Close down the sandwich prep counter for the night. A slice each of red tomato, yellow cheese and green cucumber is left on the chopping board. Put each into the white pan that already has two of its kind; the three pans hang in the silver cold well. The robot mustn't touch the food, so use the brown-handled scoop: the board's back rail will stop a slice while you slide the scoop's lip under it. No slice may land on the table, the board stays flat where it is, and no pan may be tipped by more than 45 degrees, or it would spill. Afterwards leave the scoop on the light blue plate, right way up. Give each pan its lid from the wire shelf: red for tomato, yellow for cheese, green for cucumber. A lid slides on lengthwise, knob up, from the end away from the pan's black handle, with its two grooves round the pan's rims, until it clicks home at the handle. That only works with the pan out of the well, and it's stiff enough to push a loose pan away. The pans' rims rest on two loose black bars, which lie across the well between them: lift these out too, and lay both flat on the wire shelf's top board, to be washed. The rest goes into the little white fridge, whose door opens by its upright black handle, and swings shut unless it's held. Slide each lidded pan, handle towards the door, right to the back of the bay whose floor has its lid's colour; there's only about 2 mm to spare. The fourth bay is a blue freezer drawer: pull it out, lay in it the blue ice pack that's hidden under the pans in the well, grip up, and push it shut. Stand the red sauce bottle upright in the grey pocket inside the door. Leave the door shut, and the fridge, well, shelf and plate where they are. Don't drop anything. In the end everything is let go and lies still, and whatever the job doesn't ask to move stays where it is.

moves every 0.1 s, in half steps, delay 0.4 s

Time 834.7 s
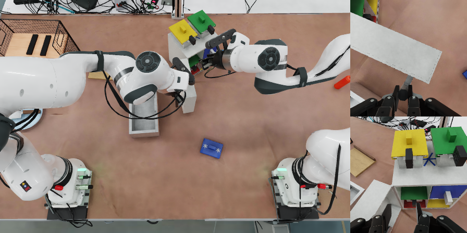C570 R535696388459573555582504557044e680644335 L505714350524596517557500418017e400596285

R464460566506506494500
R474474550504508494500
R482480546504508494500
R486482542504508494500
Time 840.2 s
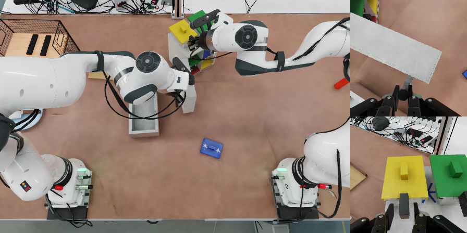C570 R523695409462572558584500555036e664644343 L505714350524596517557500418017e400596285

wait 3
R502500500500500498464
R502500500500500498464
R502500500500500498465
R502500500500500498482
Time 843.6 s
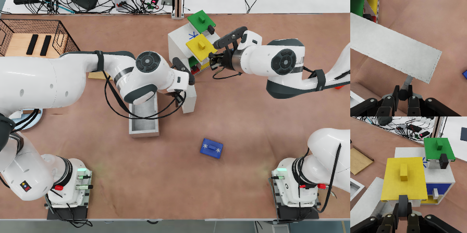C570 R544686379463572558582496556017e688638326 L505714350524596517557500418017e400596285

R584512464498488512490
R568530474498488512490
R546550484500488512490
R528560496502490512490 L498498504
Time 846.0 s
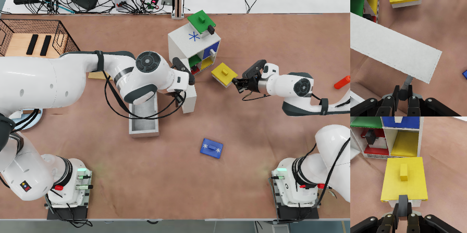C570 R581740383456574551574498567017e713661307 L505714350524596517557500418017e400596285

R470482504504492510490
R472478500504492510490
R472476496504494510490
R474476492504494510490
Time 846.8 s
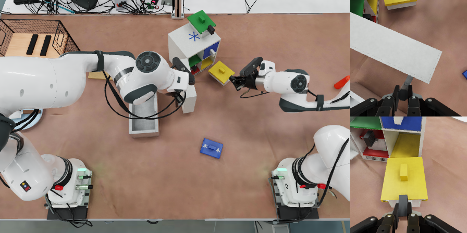C570 R578742388455574550572497569017e710662312 L505714350524596517557500418017e400596285

R490488498
R496492498
R500494500
R504498500
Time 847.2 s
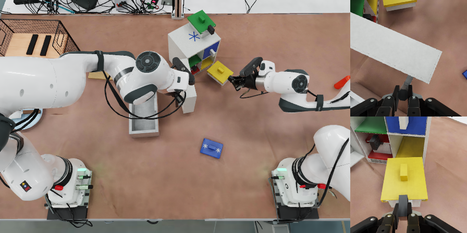C570 R576741387451572549571500571017e710662312 L505714350524596517557500418017e400596285

R506500500
R506502498
R508502498
R508502498
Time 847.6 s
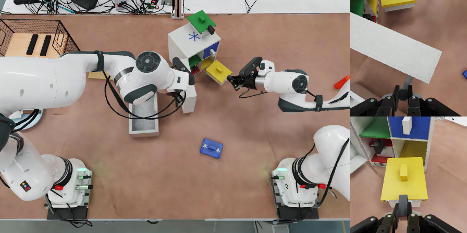C570 R574739386449571549570501571017e710664312 L505714350524596517557500418017e400596285

R506502498
R506500498
R506500498
R504500498
R504500498
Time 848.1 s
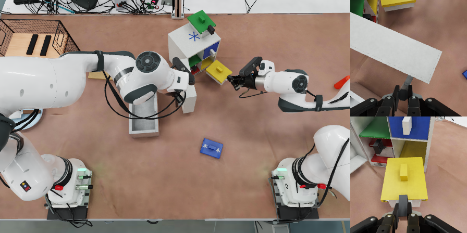C570 R575739387450571550570500571017e710664312 L505714350524596517557500418017e400596285

hold
hold
hold
hold
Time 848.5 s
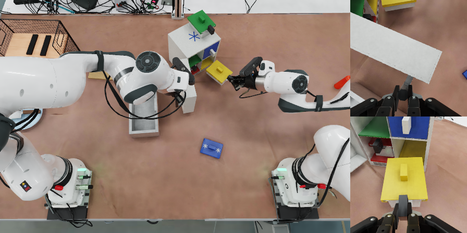C570 R575739386450571550571500571017e711664311 L505714350524596517557500418017e400596285

R494500508
R488500514
R484498522
R476500526
R470502530498498500490
R466504532e468494546
R464504534e466494548
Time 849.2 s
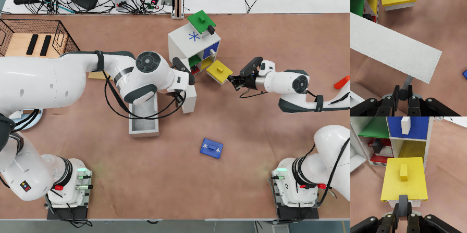C570 R575739387451571550571499571017e711664311 L505714350524596517557500418017e400596285

R464504534494498502490
R470502526494498502490
R476504518492498502490
R482504510492500504490
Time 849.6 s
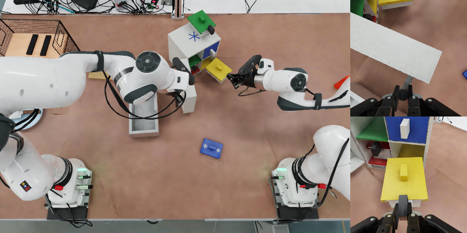C570 R574738389451570551570498571017e709664314 L505714350524596517557500418017e400596285

R486504506492500504490
R490504508492502504490
R494504510492504504490
R498504512494504502490
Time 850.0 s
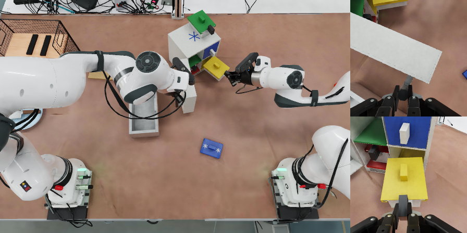C570 R571738392451570551570497571017e707664317 L505714350524596517557500418017e400596285

R500502512494506502490
R498502508494506502490
R496502506494504502490
R496502506494504502490
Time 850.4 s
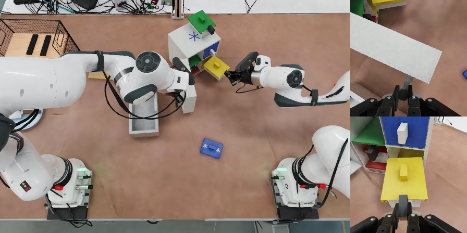C570 R572738393451571551571497571017e707664317 L505714350524596517557500418017e400596285

R496502506494504502490
R492502506494508502490
R486504506494512502490
R482504506496514502490
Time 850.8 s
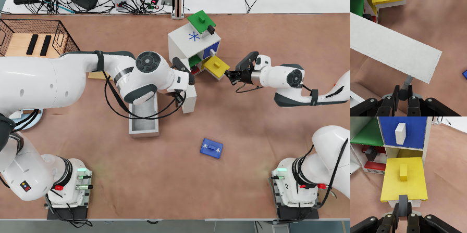C570 R572738394451571551571498570017e707664317 L505714350524596517557500418017e400596285

R480504506498516500490
R480504506500516500490e480496524
R480502506500516500490e480496524
R482502506502514500490
R482502508504512500490
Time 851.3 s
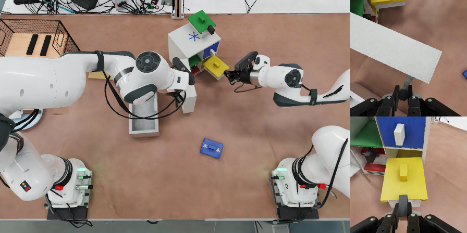C570 R570738394453571552574500567017e706664319 L505714350524596517557500418017e400596285

R488502508504508500490
R492502506504506500490
R494500506
R496500506
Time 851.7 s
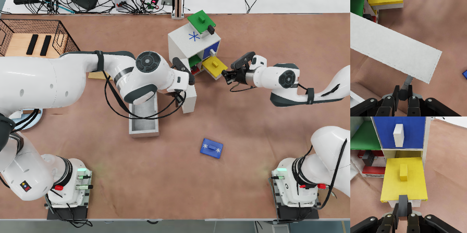C570 R568739394456572553578501562017e704663321 L505714350524596517557500418017e400596285

R496500506
R496500506
R496500506
R498502504
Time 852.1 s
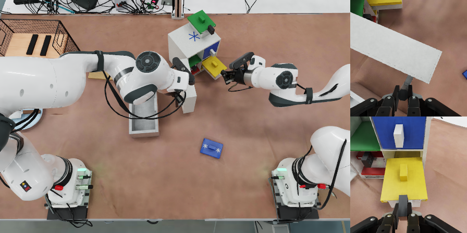C570 R567739394458573554580501561017e702663323 L505714350524596517557500418017e400596285

hold
hold
hold
hold
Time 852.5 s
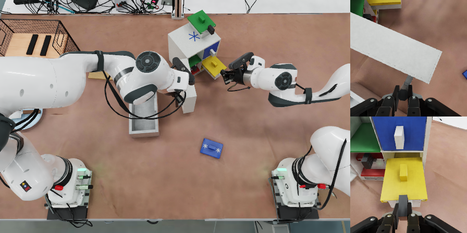C570 R566739394458572556580500560017e702663323 L505714350524596517557500418017e400596285

hold
R496502506500502500490
R488502510500506502490
R482502512500508502490
R476500516500510502490e476500526
R470502528500508502490e468498534
R466502540502506502490
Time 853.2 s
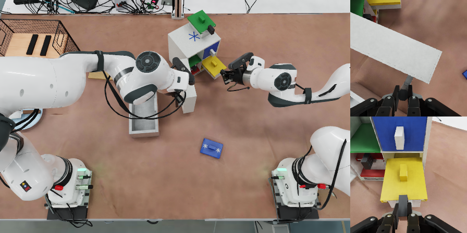C570 R566739394458571556580500560017e702663324 L505714350524596517557500418017e400596285

R462502550
R460506556
R460508556
R464510550e456502538
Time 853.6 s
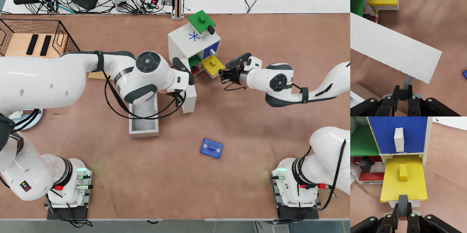C570 R563739396460571558583501556017e699664327 L505714350524596517557500418017e400596285

R470512542e462500532
R480512526
R484510520
R486510516
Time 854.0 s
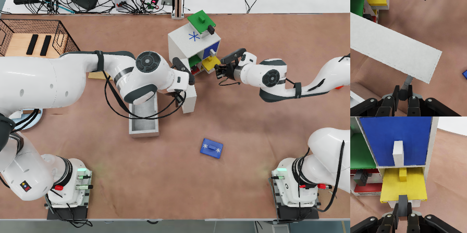C570 R558739403461570560584500555017e694664332 L505714350524596517557500418017e400596285

R488510516
R486510516e480490512
R486510518e480490514
R486510518496498502490
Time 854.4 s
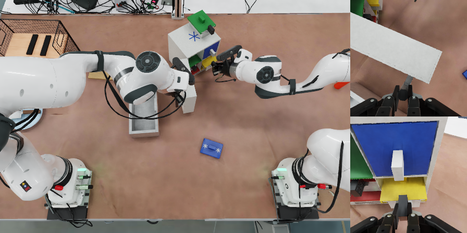C570 R555740408462569561584499554017e689665335 L505714350524596517557500418017e400596285

R490508512
R494508508
R496506504
R498506500
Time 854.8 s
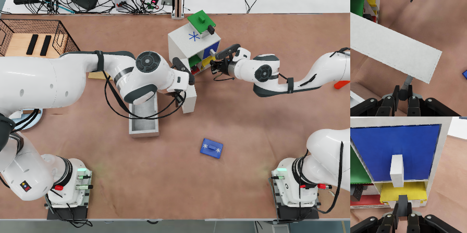C570 R554740410461569561584499554017e688665337 L505714350524596517557500418017e400596285

R498506500
R498506500
R498506500
R500506498496498498514
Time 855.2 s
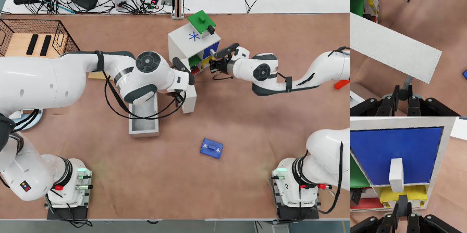C570 R553740412461569561584499554017e686665337 L505714350524596517557500418017e400596285

R500504496498498498513
R500502496498498498513
R500502494500498498506
R502502492
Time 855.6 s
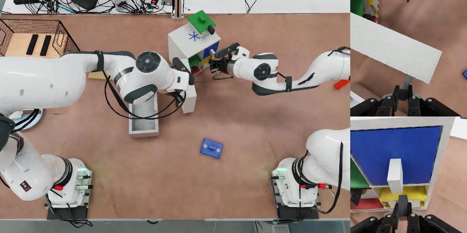C570 R552741412460569561584501554017e686665338 L505714350524596517557500418017e400596285

R502502492
R502502492
R502502494
R502502494
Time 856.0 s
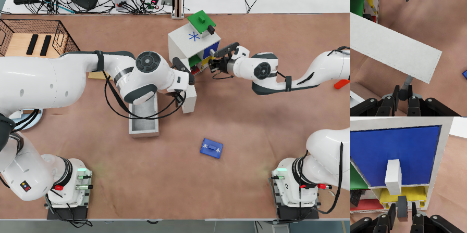C570 R552741412460569560584502554030e686665338 L505714350524596517557500418017e400596285

R502502494
R502502494
R502502496
hold
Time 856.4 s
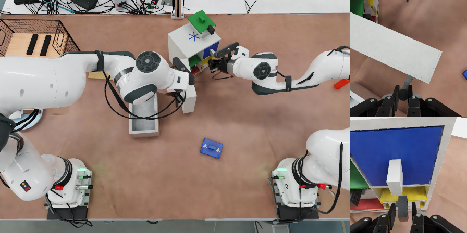C570 R552741412460569560584501554030e686665338 L505714350524596517557500418017e400596285

hold
hold
hold
hold
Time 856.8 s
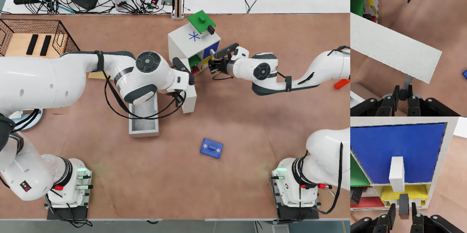C570 R552741411460570560584500555030e686664338 L505714350524596517557500418017e400596285

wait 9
R508500486498500500500
R516500472
R526502458498500498500
R532502452
R528500466
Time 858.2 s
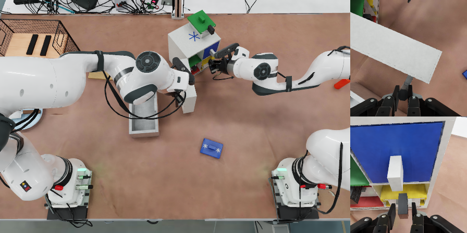C570 R553741411460570560584500555030e686664337 L505714350524596517557500418017e400596285

R520498482
R512496496
R504496504504504496500
R500496506504502496470
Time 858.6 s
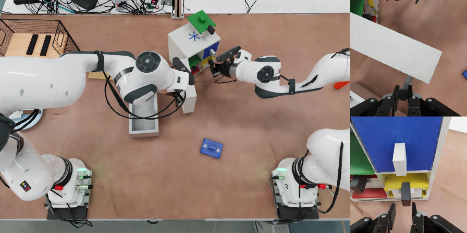C570 R555742406460571558583502556030e689664335 L505714350524596517557500418017e400596285

R498494506504502498470
R496494506502500498471
R494496504502500500488
R494500504
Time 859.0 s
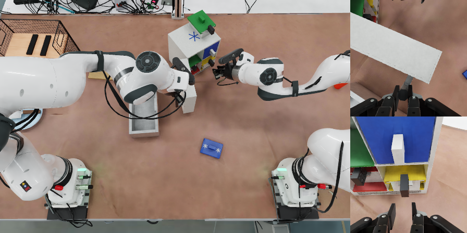C570 R557742404461571558583501555030e691663334 L505714350524596517557500418017e400596285

R496502504
R498502504
R498502504
R500502506
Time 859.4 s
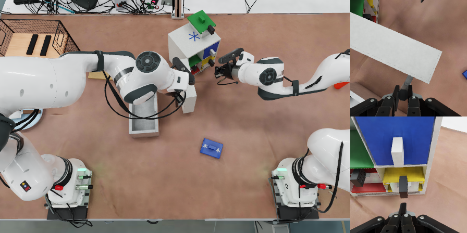C570 R557742404462571559584500555000e691661334 L505714350524596517557500418017e400596285

R500502504
R498502504
R488502516
R480502528
R478504526
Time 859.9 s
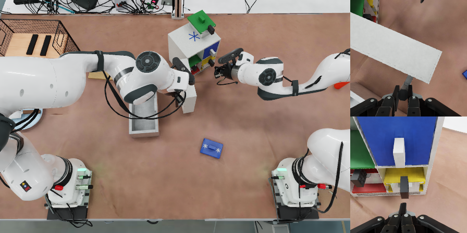C570 R557741404462571559584500555000e690661334 L505714350524596517557500418017e400596285

R474504526
R474506522
R476508522
R480508516
